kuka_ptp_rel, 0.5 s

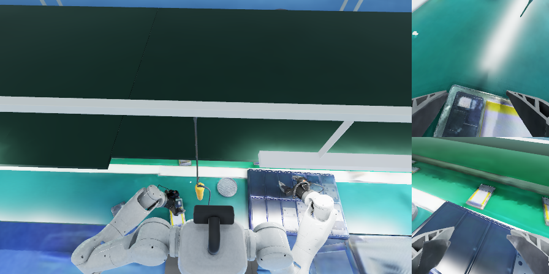R joints -110 -67 138 -115 -2 37 71, 362 -405 151, 76 32 -56, 40 -92 3, 79. L joints 115 -27 -84 -123 -21 40 -42, 256 171 17, 15 -52 -84, -88 -46 13, 79. Camera -121 19 1244, 57 2 -82, 4 -100 0

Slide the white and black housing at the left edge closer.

L: PTP_REL {A1 2.25, A2 -1.34, A3 0.58, A4 -3.58, A5 0.87, A6 2.05, A7 2.84}
L: GRIP(78.4)
